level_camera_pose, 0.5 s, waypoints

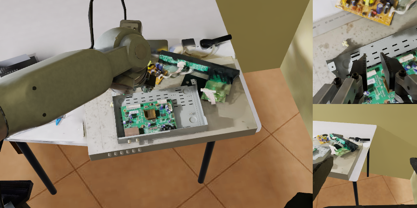R 376 660 363, -37 27 89, 92 0 38, 100. L -41 791 540, 6 93 36, 99 -1 -14, 19. Camera 887, 0 85 53, 100 0 0
R594665341463527589592500538100 L490698385506593536599499486019

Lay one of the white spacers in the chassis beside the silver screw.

L481697389505593536599500486019
